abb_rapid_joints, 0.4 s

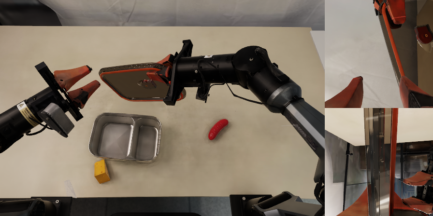R joints 22 85 -62 71 48 88, 298 -17 294, 28 84 -46, -95 30 -4, 10. L joints 6 66 -26 68 -60 23, 274 128 308, 63 -77 -2, -23 -16 -96, 40. Camera -16 -34 738, 45 0 -90, -1 -100 0
T_ROB_R: MoveAbsJ [22.0,84.9,-62.2,70.7,48.2,88.0], vmax, fine, tool0;
T_ROB_R: g_MoveTo 10.3;
T_ROB_L: MoveAbsJ [5.7,65.6,-26.0,68.4,-60.4,22.8], vmax, fine, tool0;
T_ROB_L: g_MoveTo 40.4;

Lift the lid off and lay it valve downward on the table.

T_ROB_R: MoveAbsJ [20.2,82.6,-60.8,74.1,47.7,99.9], vmax, fine, tool0;
T_ROB_R: g_MoveTo 0.0;
T_ROB_L: MoveAbsJ [3.9,68.3,-26.9,66.0,-59.2,14.7], vmax, fine, tool0;
T_ROB_L: g_MoveTo 40.3;
